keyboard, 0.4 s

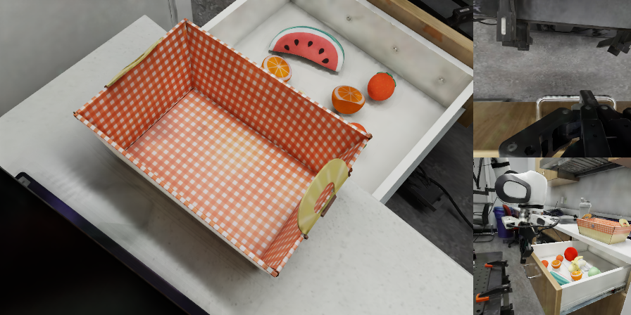R 304 575 613, 12 99 12, 73 0 -69, 0. Camera 519, 2 89 45, 100 -2 0

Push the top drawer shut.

> r1
